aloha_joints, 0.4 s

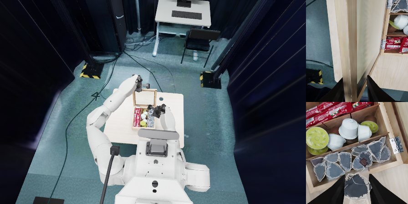R joints -8 2 18 100 71 -38 93, 513 25 151, 12 41 -90, 96 -28 0, 34. L joints 55 37 -56 -82 -34 38 92, 686 182 281, 11 0 -99, -99 -4 -11, 32. Camera -16 20 1446, 45 2 -89, 7 -100 2
[0.967, 0.641, -0.974, -1.435, -0.602, 0.661, 1.610, 0.36, -0.135, 0.029, 0.322, 1.741, 1.231, -0.668, 1.622, 0.38]

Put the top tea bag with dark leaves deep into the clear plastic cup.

[0.967, 0.641, -0.974, -1.435, -0.602, 0.661, 1.610, 0.35, -0.023, -0.053, 0.195, 1.833, 0.963, -0.576, 1.507, 0.34]
